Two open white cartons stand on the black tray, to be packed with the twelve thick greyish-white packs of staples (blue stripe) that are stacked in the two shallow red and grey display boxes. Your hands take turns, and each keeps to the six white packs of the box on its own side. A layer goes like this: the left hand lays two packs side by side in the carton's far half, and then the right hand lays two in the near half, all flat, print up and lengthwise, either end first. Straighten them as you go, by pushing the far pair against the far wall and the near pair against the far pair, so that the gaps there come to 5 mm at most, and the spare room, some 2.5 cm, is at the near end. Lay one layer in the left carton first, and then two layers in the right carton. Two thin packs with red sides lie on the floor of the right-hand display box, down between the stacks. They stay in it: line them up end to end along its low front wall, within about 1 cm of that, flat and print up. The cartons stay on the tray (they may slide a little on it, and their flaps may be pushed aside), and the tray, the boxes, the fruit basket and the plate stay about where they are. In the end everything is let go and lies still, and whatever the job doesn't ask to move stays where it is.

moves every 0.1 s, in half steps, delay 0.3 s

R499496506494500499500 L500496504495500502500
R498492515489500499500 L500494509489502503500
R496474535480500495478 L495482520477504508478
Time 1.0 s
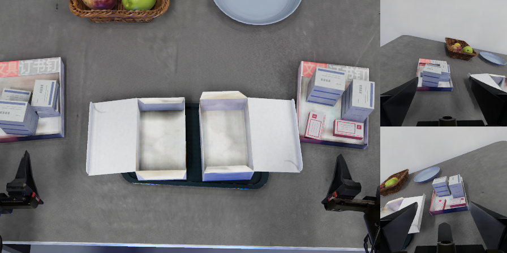C568 R572687309493528596595532497088 L430682312507523597598480497088

R494458552472498493478 L495476529466506511478
R491460573458498492487 L495478541454510513487
R490470582448498491500 L495488545441512515500
R489486584439498491500 L492502546434512515500
R491498577435498489500 L492512542431512516500
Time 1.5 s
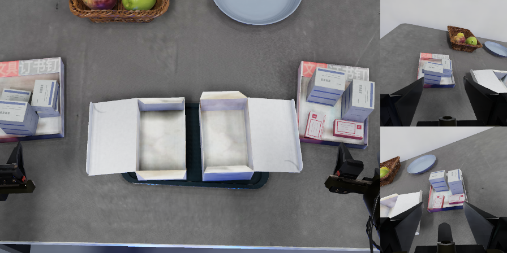C568 R571685317494553585596527490067 L429680318508547588599485499067

R490510575432498489500 L492524539430512518500
R489516572432498489500 L491528536430512518500
R490526566435498489500 L491534532431512516500
R491528557437498490500 L491538527434510515500
R495528541448498491500 L492536518447508512500
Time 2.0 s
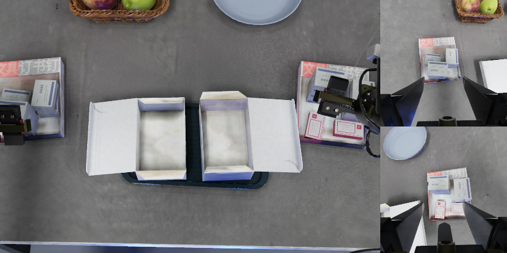C568 R569684339497588547597513481066 L427682331506586550600496496067

R496526528458498492500 L494530510458508509500
R499516511475500495500 L496518502474506506500
R499508502486500497500 L499510497486504504500
R500500500495500497500 L498504495495502502500
R499500502
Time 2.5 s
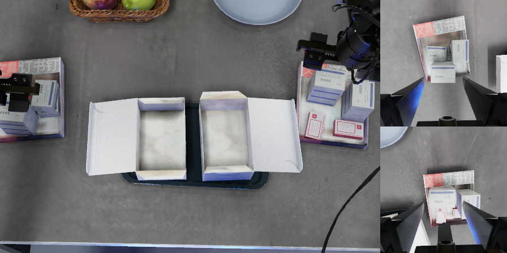C568 R567690350502599513598501480066 L426689337500599515600502490067

hold
hold
hold
hold
hold
hold
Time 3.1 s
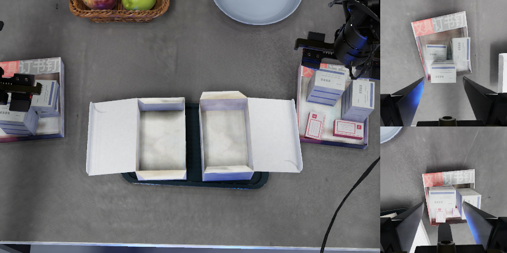C568 R567690350503599511598499480066 L426690336499599513599502490067

hold
L498524499
L497548501498498499500
L497552501
L501540503
L501524503
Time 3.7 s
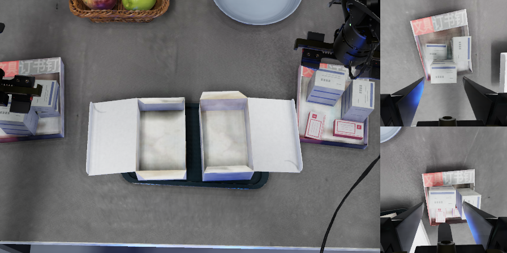C568 R567690350503599511598499480066 L425695335499599511599502490067

L501514503
L501504503500498500474
L502500501500500500474
L500498500500500500485
L502498501500500500492
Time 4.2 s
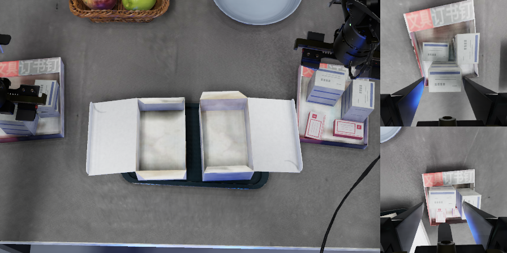C568 R567690350503599511598499480066 L425699336499599511599502490056

L503472499500500500492
L503446499500500500492
L528448495501516498490
L553462491500530500490
L597484486498556499490
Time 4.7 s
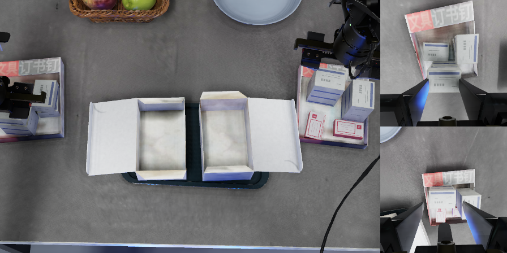C568 R567690350503599511598499480066 L425695336499599511599502490048

L625492486501574498490
L650496484499588497490
L658498484499594497490
L662500482499598497490
L660500481499598497490
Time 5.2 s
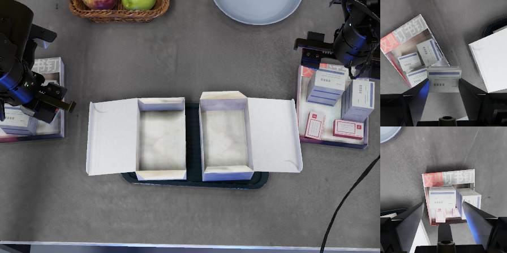C568 R567690350503599511598499480066 L452690333505599510580502441048

L652504480498594499490
L645508479498590499490
L609514482498570499490
L581516484497554498490
L540512490496530500490
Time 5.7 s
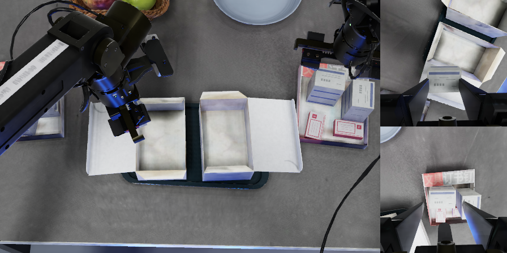C568 R567690350503599511598499480066 L485690330511599505525502403048

L518508492497514498490
L506502494
L504502493
L504502493
L504502493
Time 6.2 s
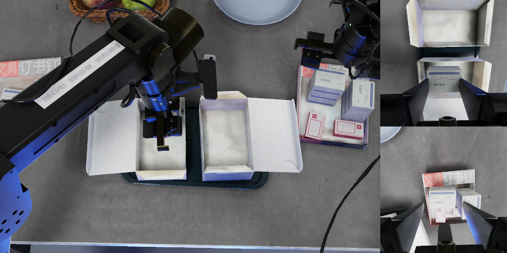C568 R567690350503599511598499480066 L495693329512599502501501400048

L504500493
L503500495
L502500497
hold
hold
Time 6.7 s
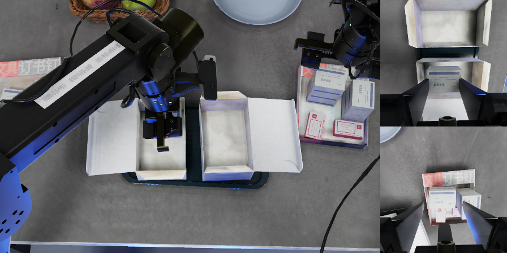C568 R567690350503599511598499480066 L495693328512599500501500400048

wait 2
L500512500
L500522500500496500490
L502540501
L504550505
L506554506
L508554507
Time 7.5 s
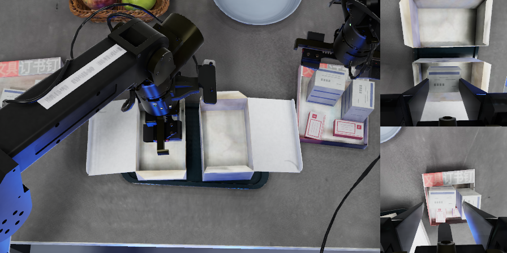C568 R567690350503599511598499480066 L495697327512599500502499400048

L507544504
L507534504
L504520505
L502514504
L501508503502498501514
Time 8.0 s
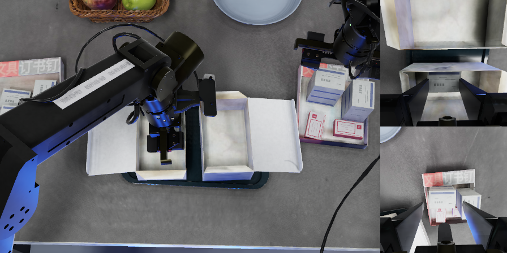C568 R567690350503599511598499480066 L496707327513599500502500400048

L501506503502500501507
L499476502
L498446503
L484418507
L469408510
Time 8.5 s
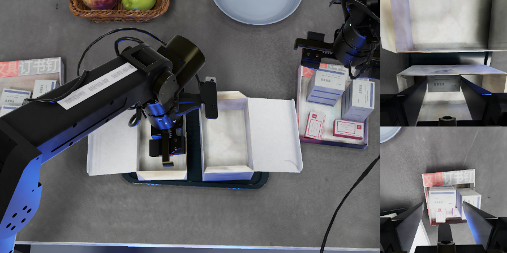C568 R567690350503599511598499480066 L496708328513599501502500400055

L424440521499500506511
L388476531498502508511
L357500541497504510507
L348502545500508509500
L343502546501510510500
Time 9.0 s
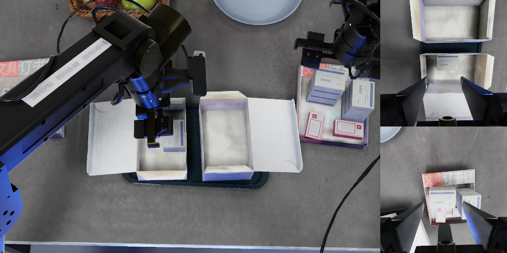C568 R567690350503599511598499480066 L482692333512599501502501400065

L343502546501510510500
L357512541500510509500
L372520535500508509500
L415526523499508506500
L447524516500506504500
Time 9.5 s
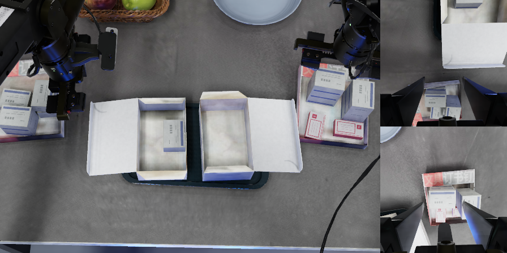C568 R567690350503599511598499480066 L450692343508600501498501400065

L479514509
L489508503
L494506499
L494506499
L494506499
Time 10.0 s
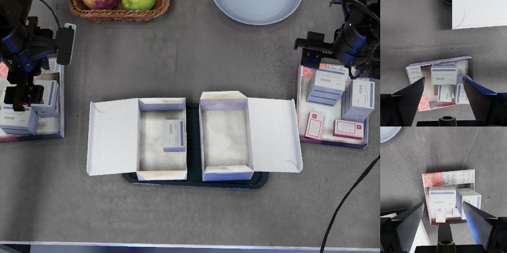C568 R567690350503599511598499480066 L438696346506600501495501400065

L494504499
L496502500
hold
hold
hold
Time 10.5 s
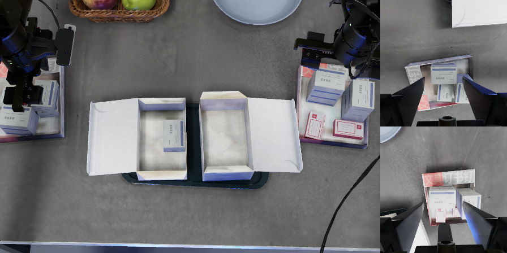C568 R567690350503599511598499480066 L438696346505600500495501400065

hold
L500522500
L500544500
L500546500
L500536504
L502520505
L500512504
L501502503502498501475
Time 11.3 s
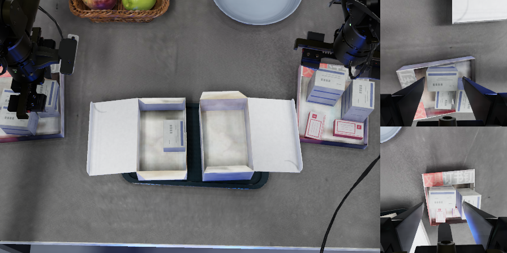C568 R567690350503599511598499480066 L438704346505600499495500400065

L501498503500498500475
L502498501500498500485
L502498501500500500493
L503468499500500500493
L505438498500500500493
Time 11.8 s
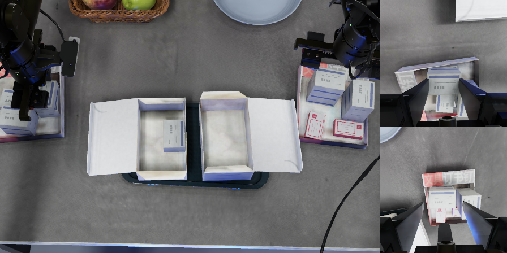C568 R567690350503599511598499480066 L437705346505600500495500400048

L538418485500498500490
L571414471
L615446455500494500490
L636478446500492500490
L648496441498490499490
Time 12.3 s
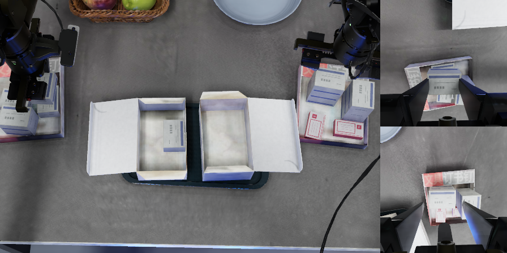C568 R567690350503599511598499480066 L444693345504600500495500400048

L648500446501488498490
L632506453503488499490
L621512461503488499490
L576510479503490499490
L542506491503492499490
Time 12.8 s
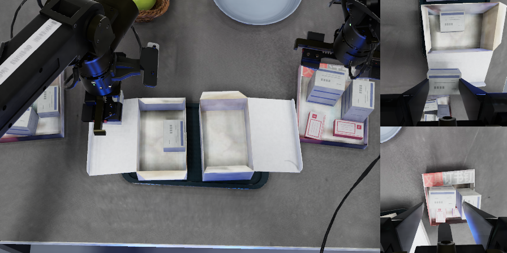C568 R567690350503599511598499480066 L477691331503600499498499400048

L512500502503494499490
L508498502
L505496503
L505496503
L505498503
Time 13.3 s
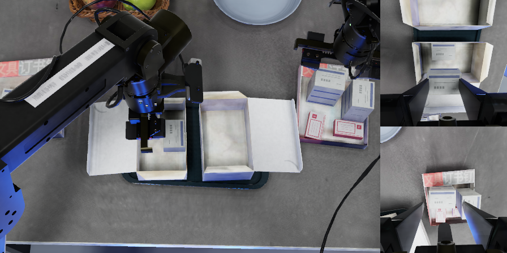C568 R567690350503599511598499480066 L487693328503600500502500400048

L505498503
L503498502
L503498502
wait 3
L502512501
L502524501501502498490
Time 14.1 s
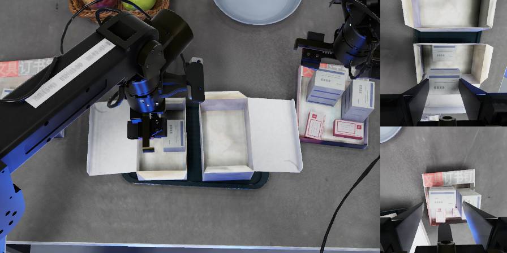C568 R567690350503599511598499480066 L487693328503600501502500400048

L498544499
L496556500
L497556501
L498554503
L501542503
L499532502
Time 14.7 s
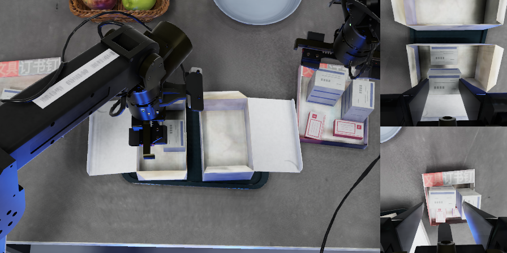C568 R567690350503599511598499480066 L487703328503600501502501400048

L499520502
L497514501
L496508500
L497504498
L497502498
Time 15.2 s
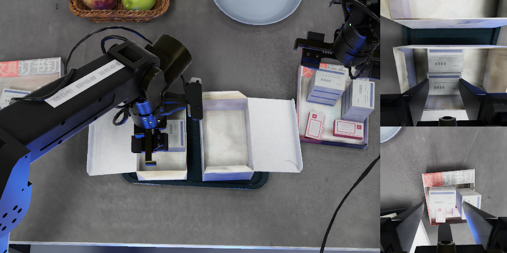C568 R567690350503599511598499480066 L487709328504600502502502400048

L497502498
L497504498
L497502498
hold
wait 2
L501500498498500499514
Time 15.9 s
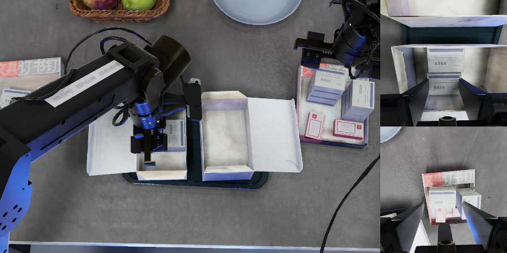C568 R567690350503599511598499480066 L487709328504600501502501400048

L501500498498500499507
R498522499 L500482500
R497544498 L500466500
R497546501 L503468495
R497536505 L506476490
R500520504 L514488476499500502460
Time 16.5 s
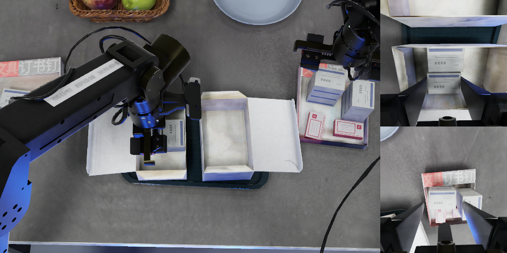C568 R567694349503599510598499480066 L487707328504600501502500400055

R499512502 L522492464501500503460
R499504502500500500474 L523494460501498503460
R499498502500500500474 L519496462502498504478
R500498500500500500485 L512504479503498502494
R500498500500500500493 L506514490
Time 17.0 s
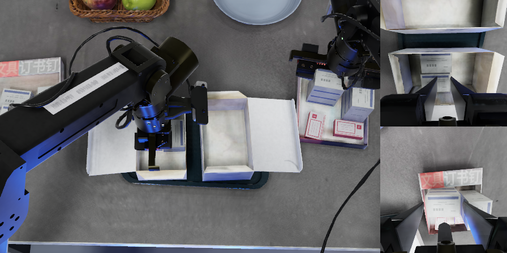C568 R567699350503599510598499481056 L490705322503600499501499400006

R500498500500500500493 L500518504
R500500500500500500493 L501516510
L501510526
L498506540
L497498546
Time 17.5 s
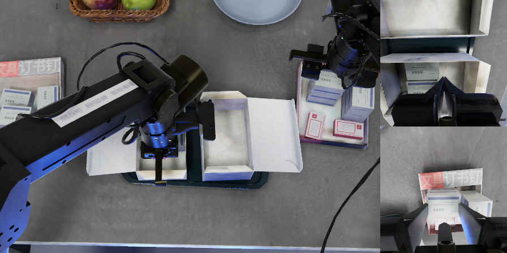C568 R567698350503599510598499481048 L492707319502600500501500400000

L497498542
L498498524
L498500508
hold
hold
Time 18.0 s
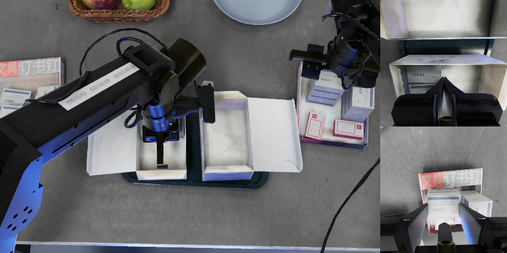C568 R567698350503599510598499481048 L492708327503600500502500400000

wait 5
R498472499 L500470500
R497442498500498500490 L501440498
R478444490500486500490 L488416498501490498500
R459460479497472501490 L474410497499482497500
R421482465497448501490 L433444501503458495540
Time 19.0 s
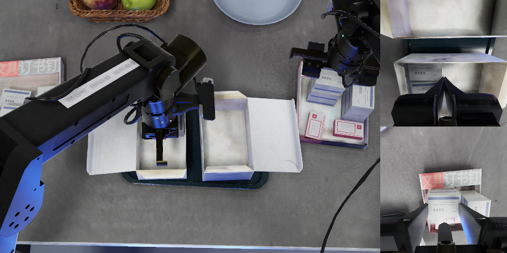C568 R566694351503599511598499481048 L492704328502600501501501400000

R396490457497432501490 L398478506505436491540
R367494447499414502490 L368496515509414489540
R358498442499404502490 L358498523513402485536
R350498440501398503490 L350496525516396484523
R351496443501396503490 L350496525517396482510
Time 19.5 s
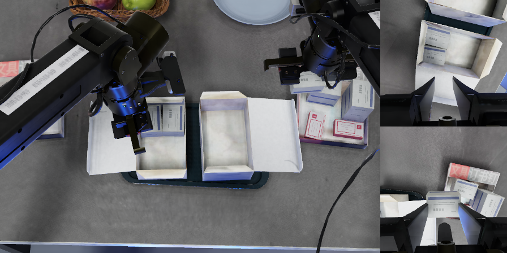C568 R548689343499599510598498522048 L473693329503600506537504407043

R351498443499396502490 L355500524516400484500
R351500438497398501490 L360504524516402484500
R362504440497402501490 L390514520513422485500
R370504442497408501490 L418520518511440488500
R399512454497426501490 L461516512509468492500
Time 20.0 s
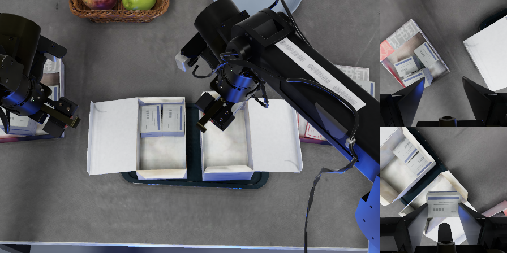C568 R512689331491599506551499586048 L436693334502598520593506464065

R423518461496442500490 L486508508507484495500
R461516476496466500490 L502502505505496496500
R483510486497482501490 L502498505
R493502492497492501490 L502496505
R495502493 L501496503
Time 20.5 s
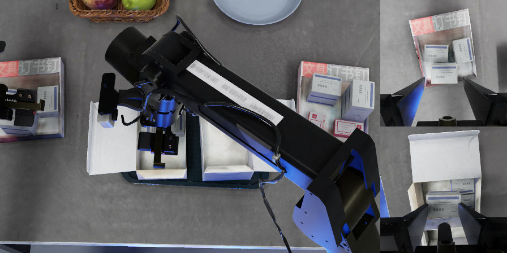C568 R489692322490599501500499600048 L425697335500597524600503490065

R497502494 L502496504
R498502495 L502496504
R498502495 L501498503
R498502495
R498500495
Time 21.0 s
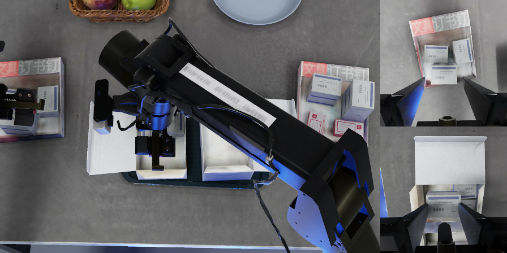C568 R488692322490599501497499600048 L425697336500597525600502491065

R498500496
hold
hold
hold
hold
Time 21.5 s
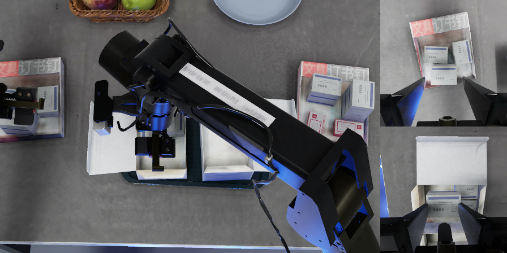C568 R488692322489599499497500600048 L425696336501597526600502491065

R498500496
R496500495
R494512494
R494524494500504500490
R495542497
R495550502
R495552504
R493550505
